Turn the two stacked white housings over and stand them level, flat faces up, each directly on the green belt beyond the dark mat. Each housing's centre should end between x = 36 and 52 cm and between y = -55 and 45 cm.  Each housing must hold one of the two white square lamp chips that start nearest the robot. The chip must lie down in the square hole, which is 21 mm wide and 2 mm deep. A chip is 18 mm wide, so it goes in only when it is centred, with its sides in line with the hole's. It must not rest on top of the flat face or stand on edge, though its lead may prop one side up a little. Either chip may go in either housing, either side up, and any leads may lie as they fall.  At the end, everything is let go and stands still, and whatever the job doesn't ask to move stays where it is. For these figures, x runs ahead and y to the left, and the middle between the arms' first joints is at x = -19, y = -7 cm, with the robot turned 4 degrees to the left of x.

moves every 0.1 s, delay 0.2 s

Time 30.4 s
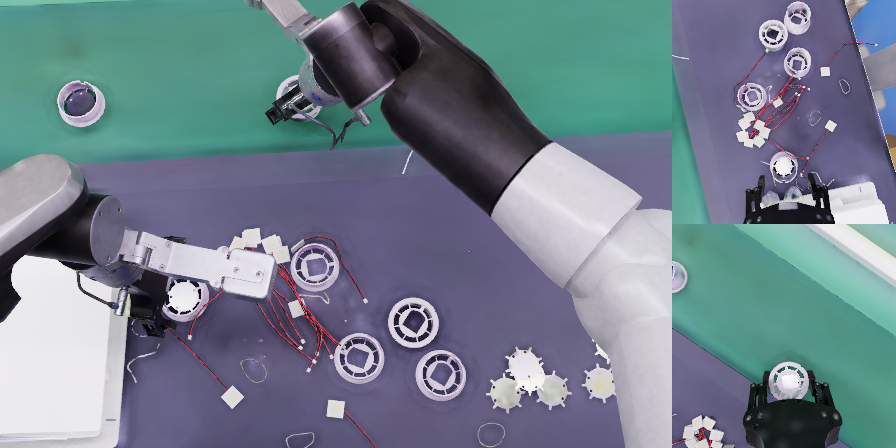C575 R488732351478594527579501562057e558656279 L454727291517598496483499401068e389639242

R499510499e496493502
R502507502501500498490 Le501491503
R500507501 Le501490503
R499507500 L499499502
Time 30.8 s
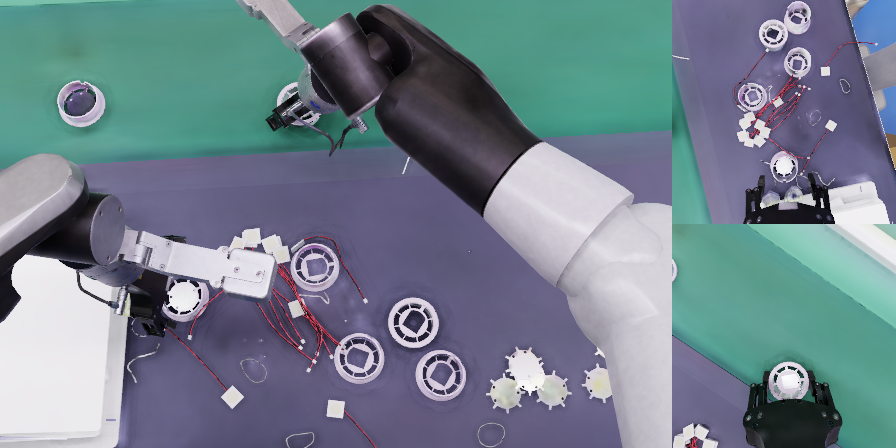C575 R488737351479594527579500562057e556655279 L455727291517598497483500401068e389639242

R501505500
R501504499
R501503499
R500502499
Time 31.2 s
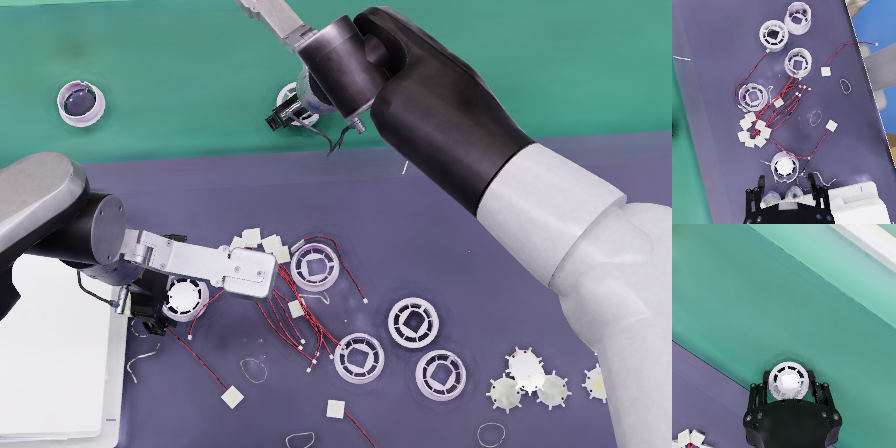C575 R488738352479594528579499562057e555655279 L455727292517598497483500401068e389637243

R500502499
R500502499
R500502499
hold
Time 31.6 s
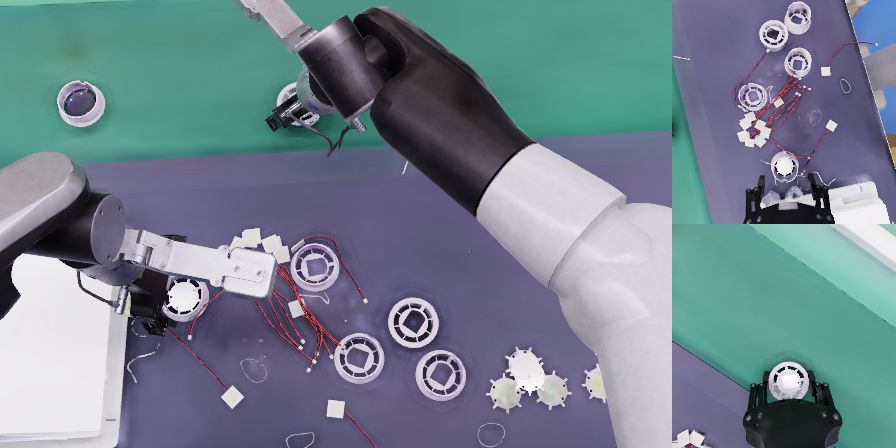C575 R488738352479594527579499562057e555655279 L454727292517598497483500401068e389637243

hold
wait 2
R500500500500500499514 L500514500500500500494
R500500500500500499513 L500528500500500500494
R500499500500500500510 L499531497
